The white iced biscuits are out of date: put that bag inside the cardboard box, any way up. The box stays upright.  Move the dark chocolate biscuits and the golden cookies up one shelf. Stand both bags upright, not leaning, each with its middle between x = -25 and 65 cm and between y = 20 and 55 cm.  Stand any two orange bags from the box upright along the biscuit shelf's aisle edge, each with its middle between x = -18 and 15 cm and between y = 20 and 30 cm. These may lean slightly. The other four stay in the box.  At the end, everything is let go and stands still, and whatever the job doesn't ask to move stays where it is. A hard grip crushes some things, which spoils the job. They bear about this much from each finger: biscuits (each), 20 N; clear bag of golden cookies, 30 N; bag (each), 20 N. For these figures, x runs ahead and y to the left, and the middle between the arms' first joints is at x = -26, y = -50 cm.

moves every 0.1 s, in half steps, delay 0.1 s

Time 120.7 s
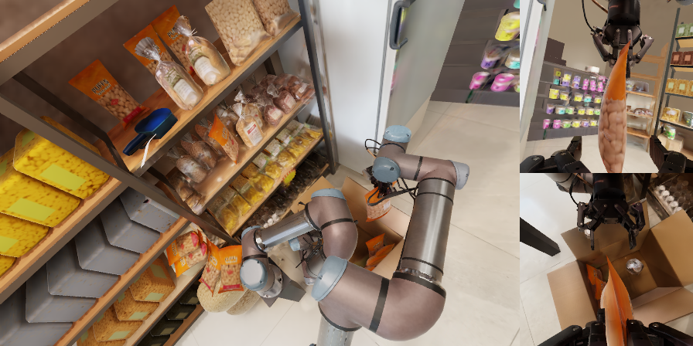C551 R548734357484597482469513594019 L522757348594500533532481407080

L501504493
L501502496
hold
hold
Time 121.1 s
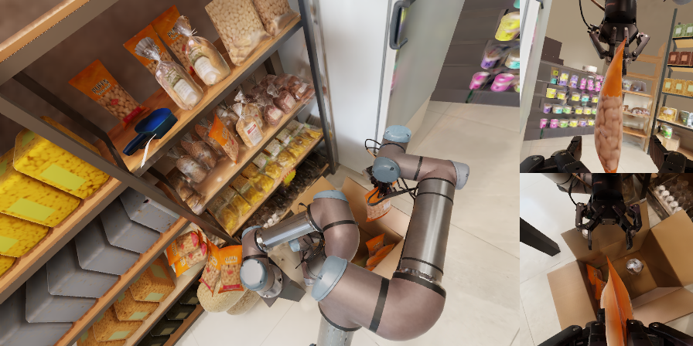C551 R548734357484597482469513594019 L522757347595500531531481407080

hold
L516504506
L557510517
L611514534
L659508551
L681496562
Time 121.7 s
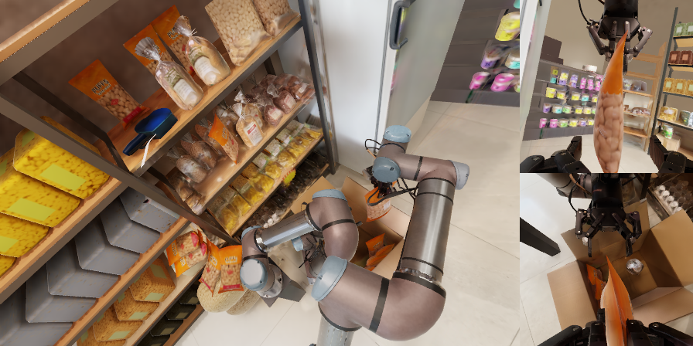C551 R548734357484597482469513594019 L528759348595500532531481407080

L664486560
L619484546
L573484531
L538488517
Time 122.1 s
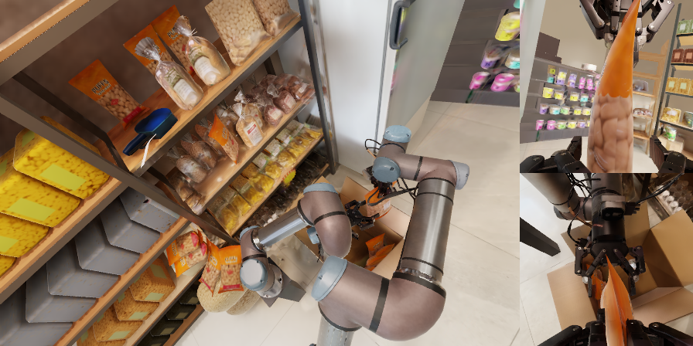C551 R548734357484597482469513594019 L547759355595500532531481407080

L519492508
L509496505
L503496503
hold
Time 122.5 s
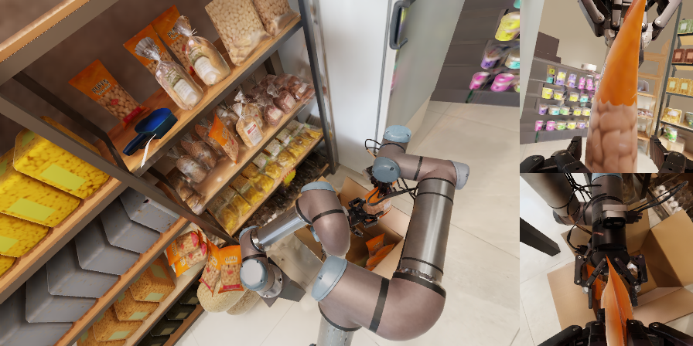C551 R548734357484597482469513594019 L550758356595500532531481407080

hold
hold
L498500499500500500462
L498502499500500500462
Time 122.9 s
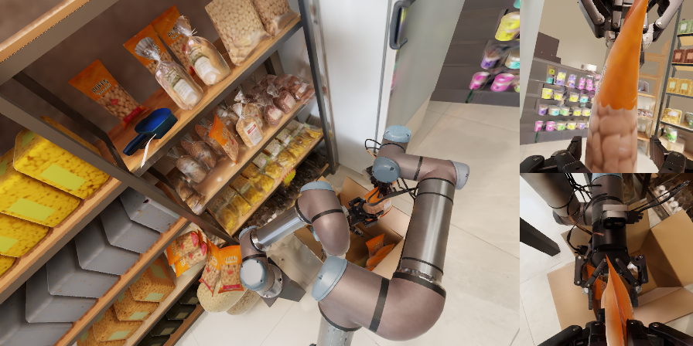C551 R548734357484597482469513594019 L550757356595500532531481407080

L498502499500500500462
hold
L500502500500500500479
L500502500500500500494
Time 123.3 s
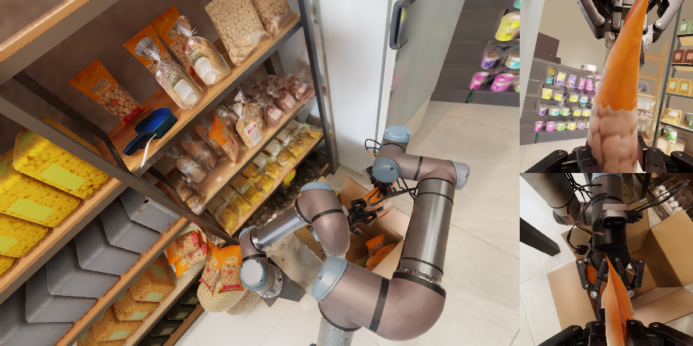C551 R548734357484597482469513594019 L550757356595500532531481407045

hold
hold
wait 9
R500500500500500500532
R500500500500500500532
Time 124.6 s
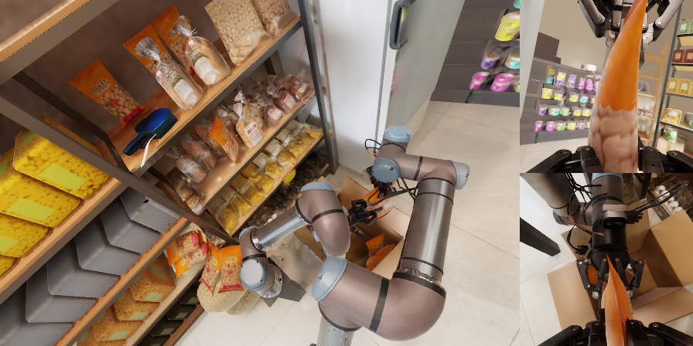C551 R548734357484597482469513594019 L550758356595500532531481407042

R500500500500500500532
R500500500500500500532
R500500500500500500524
R500500500500500500509
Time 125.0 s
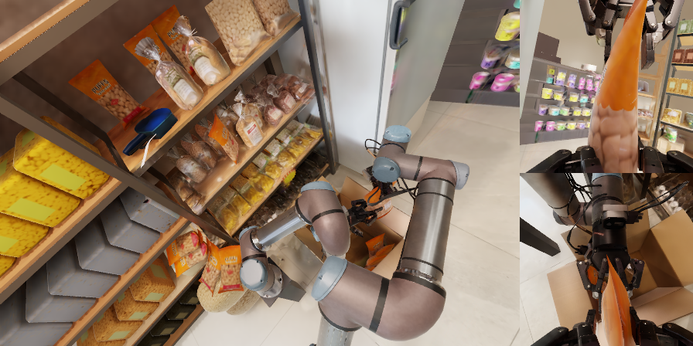C551 R548734357484597482469513594046 L550758356595500532531481407042

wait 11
R502486504
R504450511
R504402517
R500358518
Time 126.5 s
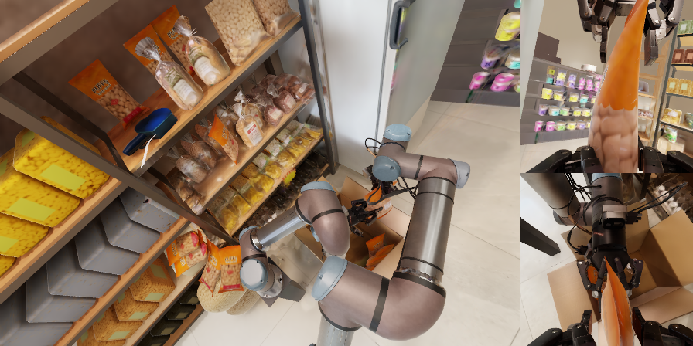C551 R548731357484597482469513594050 L550758356595500532531481407042

R496328515
R489326507
R487354500
R488400495
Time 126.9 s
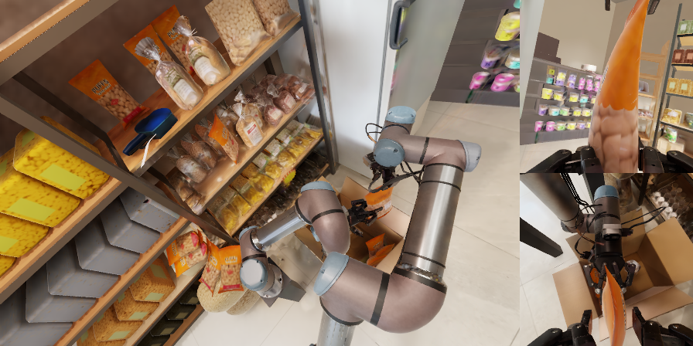C551 R548713359485597482470513594050 L550758356595500532531481407042

R491440495
R493470496
R496486499
R497494500
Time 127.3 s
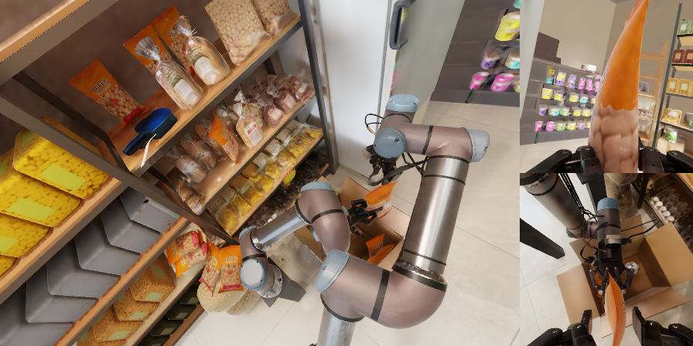C551 R547703359485597482470513594050 L550758356595500532531481407042

hold
hold
hold
hold
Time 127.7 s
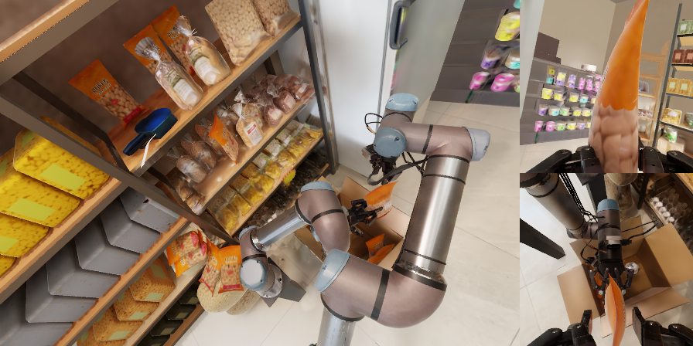C551 R547703359484597482469513594050 L550758356595500532531481407042

L498496506
L491482523500496500500
L480460551500490500500
L463430584503484500500
L443400617503478500500
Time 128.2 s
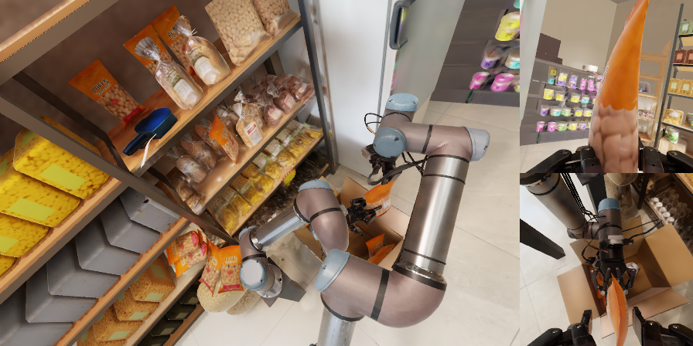C551 R547703359484597482469513594050 L549756359594500533532481407042

L416372649504470501500
L384348674506464502500
L399376640504470501500
L369362651506466502500
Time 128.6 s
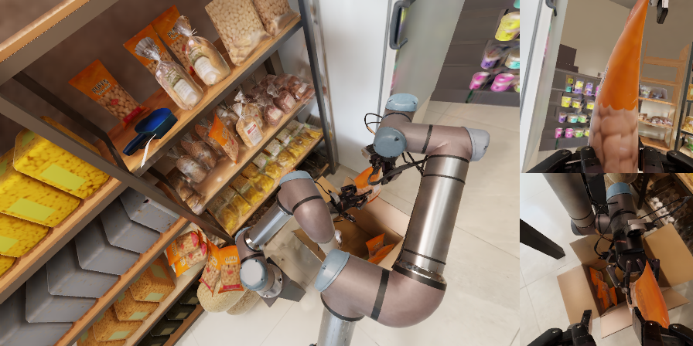C551 R547703359484597482469513594050 L541742375590499543543483411042

L335348657506462502500
L361376626506470502500
L319356635505464504500
L278342634505458504500
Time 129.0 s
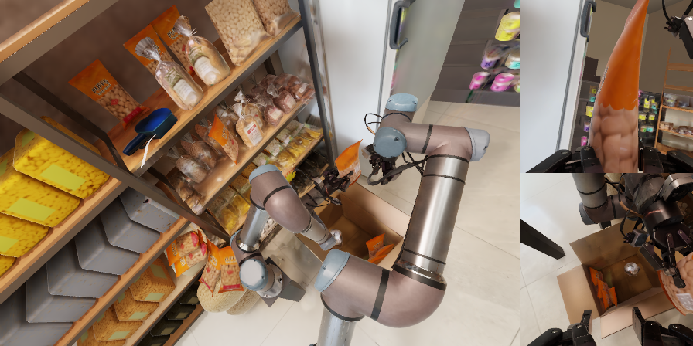C551 R547703359484597482469513594050 L524725393583499556555485418042

L314372604505464504500
L271358602505458504500
L327398568505470504500
L280382565505462504500
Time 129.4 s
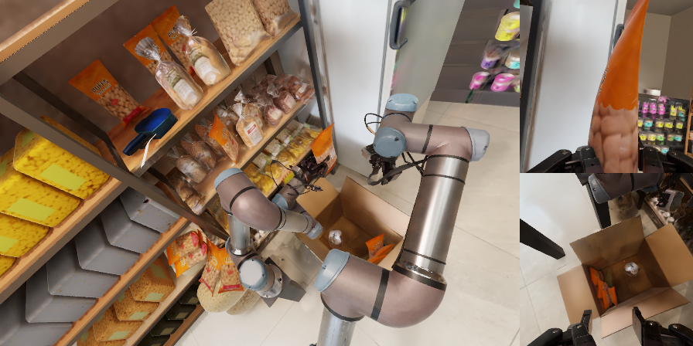C551 R547703359484597482469513594050 L500708407573499568568487427042

L235370553506456505500
L276394538505464504500
L238386521505458504500
L305420507503468503500
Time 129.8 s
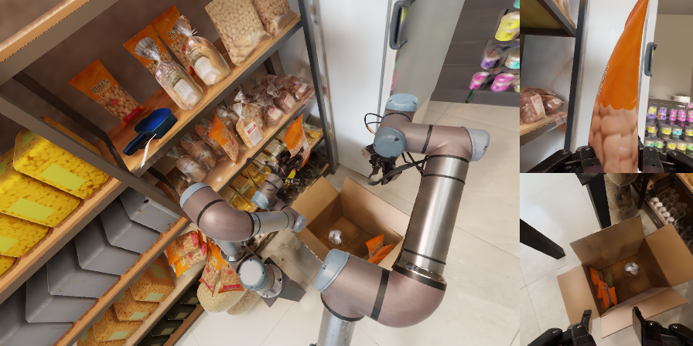C551 R547703359484597482469513594050 L473694415561499579579490439042

L268414489503462505500
L239412464503456505500
L286430465503464505500
L264430441503460505500
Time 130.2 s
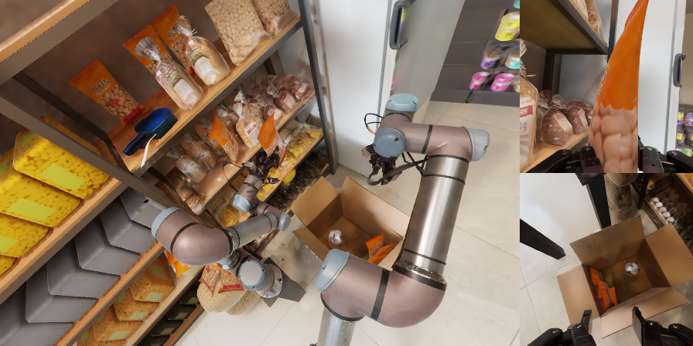C551 R547703359484597482469513594050 L445683414548498588587492452042

L256436419502458507500
L308452429503466505500
L301456410502464507500
L306464395502462507500
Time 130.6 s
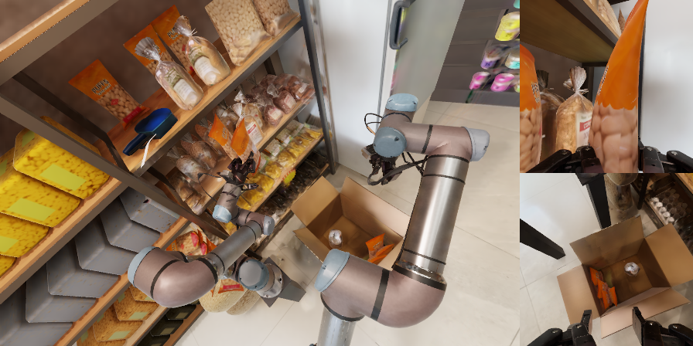C551 R547703359484597482469513594050 L418675407533498594594495467042

L304470381502460507500
L314478373502460507500
L335486376500462506500
L365492388500466506500
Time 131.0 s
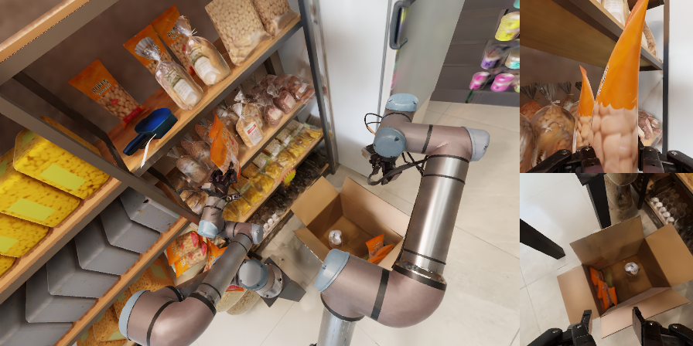C551 R547703359484597482469513594050 L394671394518498598598498482042

L394498405500474503500
L426500429500480503500
L455502454502488501500
L475502474502492501500
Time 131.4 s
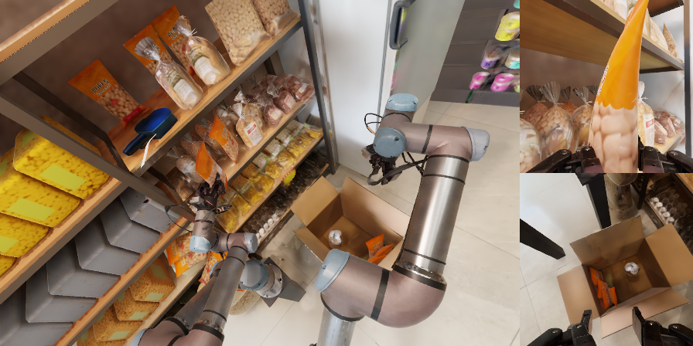C551 R547703359484597482469513594050 L380671382506498600600500494042

L488502487
L492502494
L497500497
hold
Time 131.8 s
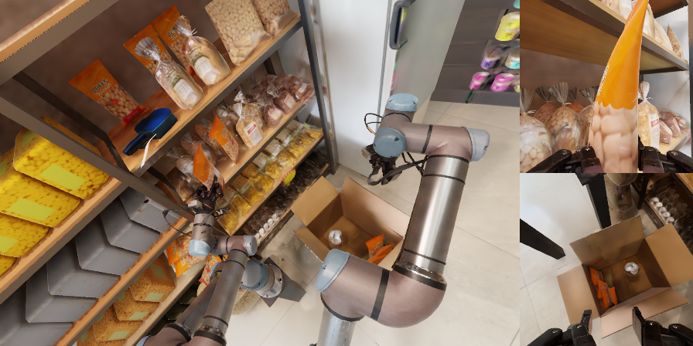C551 R547703359484597482469513594050 L378671379503497600600500497042

hold
hold
hold
hold
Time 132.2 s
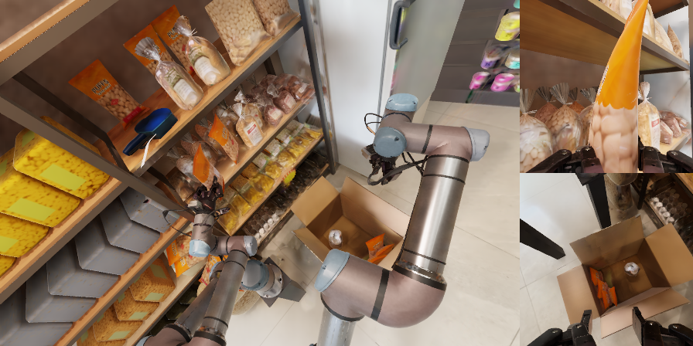C551 R547703359484597482469513594050 L378671379503497600600500497042

L499500507
L495498522
L487498546
L475500576
L459510601
L441528618
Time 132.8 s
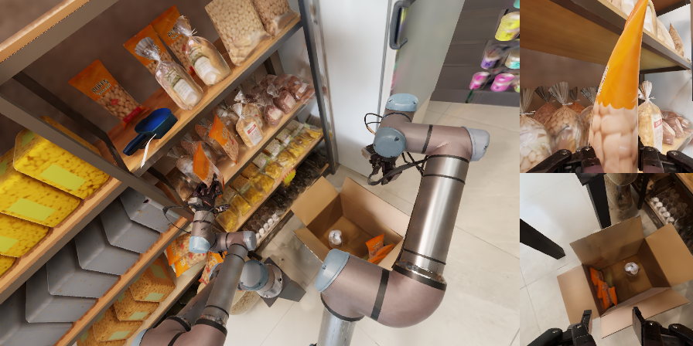C551 R547703359484597482469513594050 L377671384503498600600500497042

L425548622
L414564616
L414572598
L428564573
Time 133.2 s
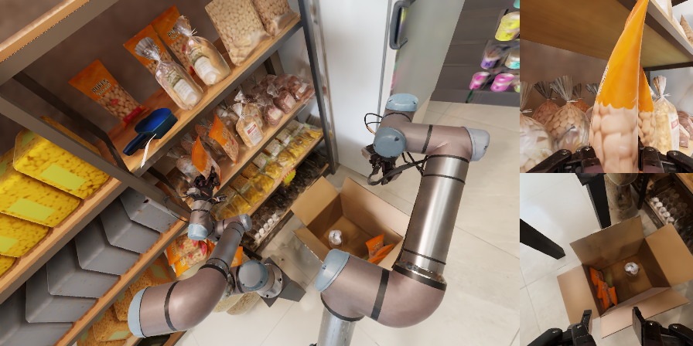C551 R547703359484597482469513594050 L369675398503498600600500497042

L448546545
L468530525
L484516513
L492506506
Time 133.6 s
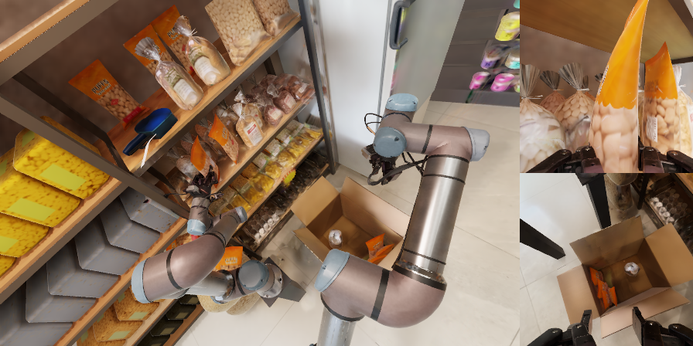C551 R547703359484597482469513594050 L362681405503498600600500497042

L495504503
L497502503
hold
hold
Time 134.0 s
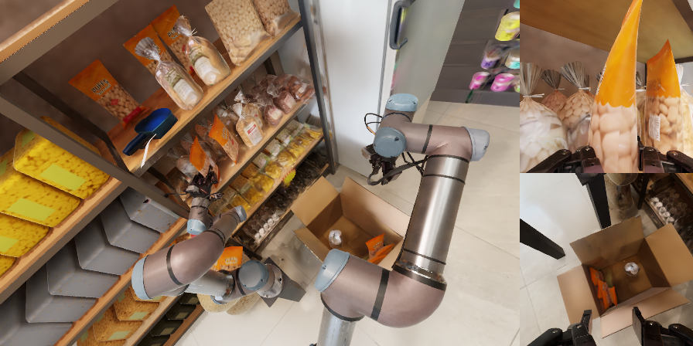C551 R547703359484597482469513594050 L362682406503497600600500497042

L500500500498502499538
L500500500500502500538
L501500498500500500538
L501500498500500500537
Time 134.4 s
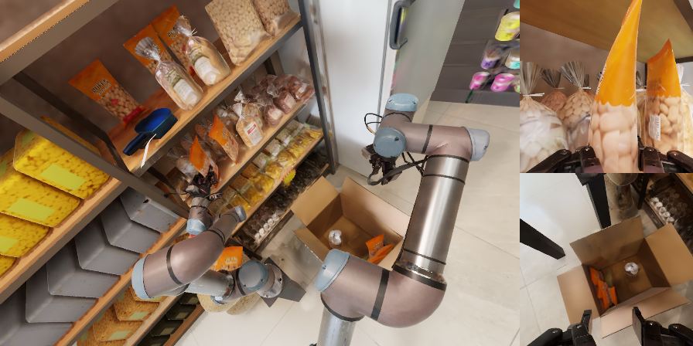C551 R547703359484597482469513594050 L361682406504498600600500496050

L501498498500500500522
L501498498500500500507
hold
hold
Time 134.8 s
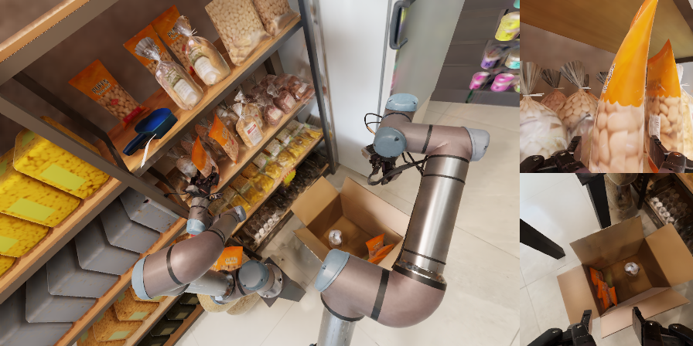C551 R547703359484597482469513594050 L361682406504498600600500496080

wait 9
L492494448
L488490351
L492490302
L496492326
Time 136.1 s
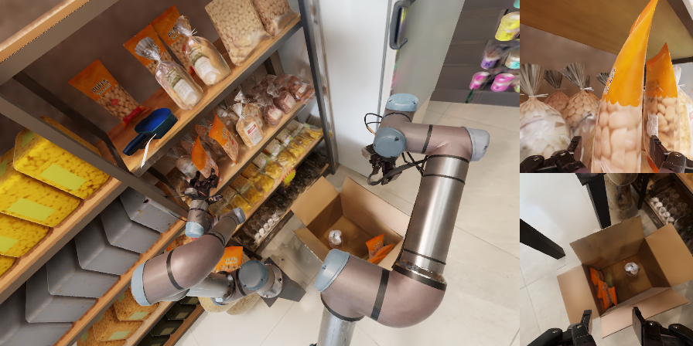C551 R547703359484597482469513594050 L361681399504498600600500496080

L503498376
L506500429
L504500464
L501500483
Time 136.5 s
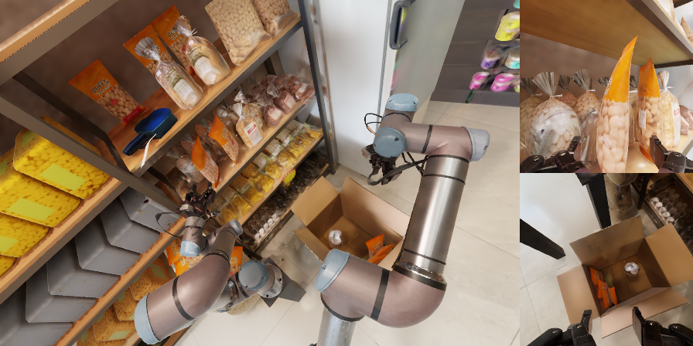C551 R547703359484597482469513594050 L360681382504498600600500496080

L501500493
hold
hold
hold
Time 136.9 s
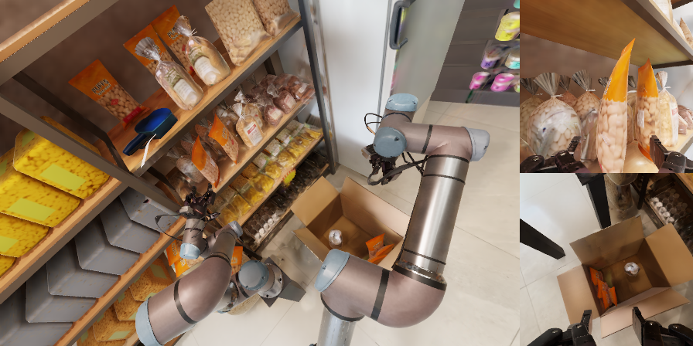C551 R547703359484597482469513594050 L361681380504498600600500496080

hold
hold
hold
hold
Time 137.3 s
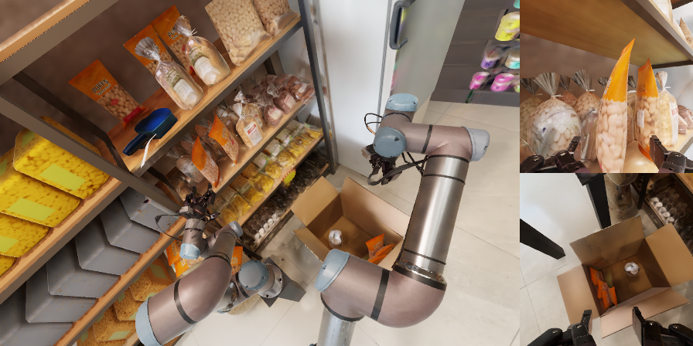C551 R547703359484597482469513594050 L361681381504498600600500496080

hold
hold
hold
hold
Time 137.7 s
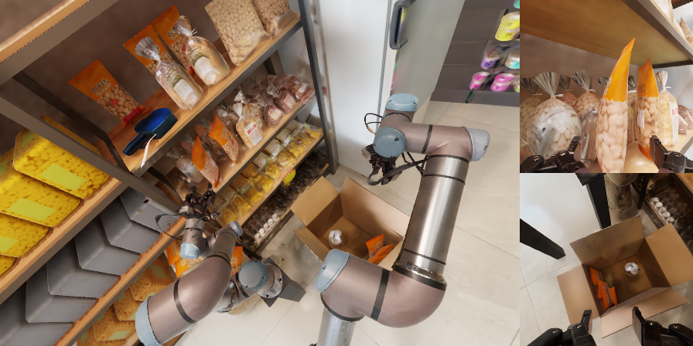C551 R547703359484597482469513594050 L361681381504498600600500496080

hold
hold
hold
hold
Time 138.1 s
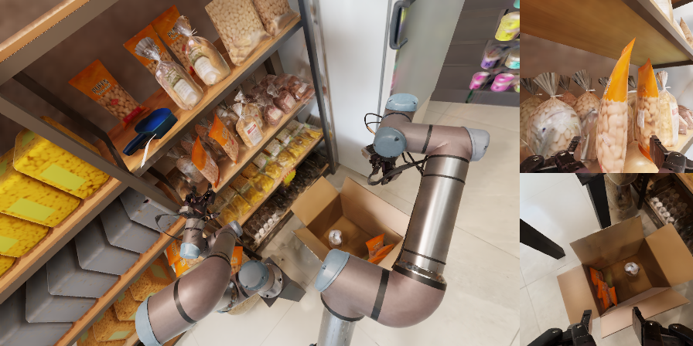C551 R547703359484597482469513594050 L361681381504498600600500496080

done
